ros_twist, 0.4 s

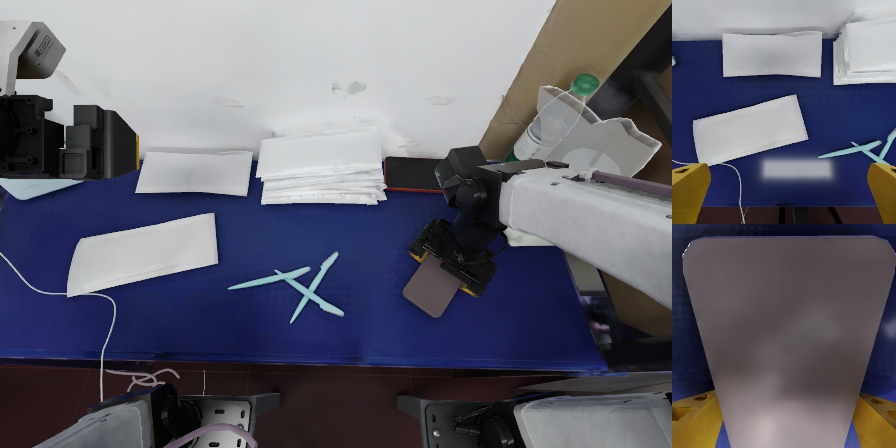R 243 -184 15, -5 -1 -100, -61 -79 4, 74. L 268 275 289, 46 -2 -89, 0 -100 2, 94. Camera 63 0 544, 45 1 -89, 2 -100 -1

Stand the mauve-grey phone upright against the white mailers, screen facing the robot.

right_twist: {linear: {x: -0.005, y: 0.035, z: 0.098}, angular: {x: 0.25, y: -0.07, z: 0.14}}
right_gripper: {position: 0.033}
left_twist: {linear: {x: -0.017, y: -0.057, z: -0.016}, angular: {x: -0.16, y: -0.20, z: -0.46}}
left_gripper: {position: 0.094}
